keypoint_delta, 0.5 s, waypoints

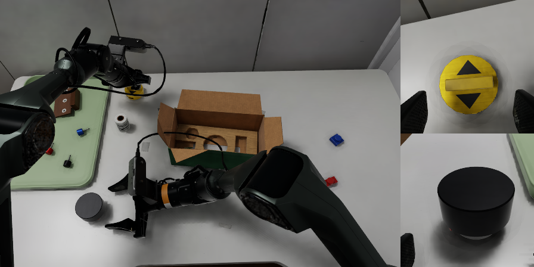R -207 674 216, -95 30 -11, -10 3 99, 86. L -205 628 567, 10 87 49, 98 0 -19, 59. Camera 698, 0 85 53, 100 0 0

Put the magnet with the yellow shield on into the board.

R496490503499494497498488506 L500500500504500499495500502
